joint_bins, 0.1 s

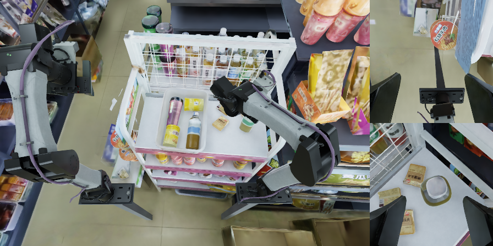R joints 34 85 69 -66 59 81, 294 -266 208, 54 -67 -50, -78 -62 -1, 79. L joints 11 85 110 -87 5 10, 274 352 331, 48 0 -88, -2 -100 -1, 87. Camera -158 -13 898, 48 1 -88, 0 -100 -2

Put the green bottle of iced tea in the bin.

125 130 116 145 127 122 234 128 128 128 128 128 128 255
